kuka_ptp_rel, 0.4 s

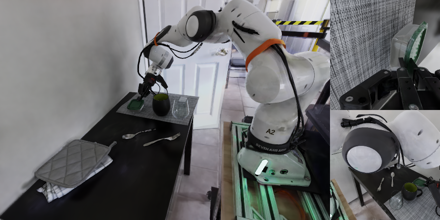R joints -47 59 10 -72 40 106 -52, 624 -303 54, 29 71 -64, 3 66 75, 10. Camera 182 496 534, 28 -80 -53, -95 -30 -4

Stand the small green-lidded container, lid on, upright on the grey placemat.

PTP_REL {A1 0.05, A2 1.41, A3 -0.16, A4 1.04, A5 0.14, A6 0.03, A7 -0.21}
GRIP(0.3)
